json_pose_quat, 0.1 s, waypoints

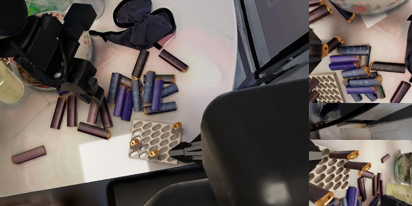R 140 45 30, 8 82 -56, 100 -9 1, 0. L 283 212 83, -26 -25 -93, -39 -86 34, 21. Camera 69 109 874, 22 -3 -97, -15 -99 0
{"right": {"position": [0.140, 0.045, 0.030], "rotation": [0.312, -0.652, -0.596, -0.350], "gripper": 0.000}, "left": {"position": [0.283, 0.212, 0.083], "rotation": [0.155, 0.958, -0.220, -0.103], "gripper": 0.021}}

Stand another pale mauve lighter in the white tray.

{"right": {"position": [0.138, 0.042, 0.023], "rotation": [0.309, -0.658, -0.594, -0.345]}, "left": {"position": [0.273, 0.191, 0.098], "rotation": [0.208, 0.907, -0.359, -0.076], "gripper": 0.014}}
